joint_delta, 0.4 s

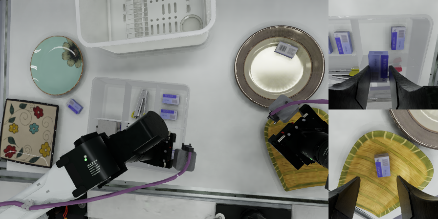R joints -27 83 58 -59 -21 -71, 242 -391 81, 25 28 -93, 73 -68 -1, 59. L joints -56 114 99 -61 15 40, 220 -52 102, -8 -34 -94, -99 13 3, 28. Camera 298 -197 707, 2 20 -98, 1 -98 -20

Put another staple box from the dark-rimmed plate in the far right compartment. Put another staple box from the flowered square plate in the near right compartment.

R486509512488498472501 L498519527519483468489
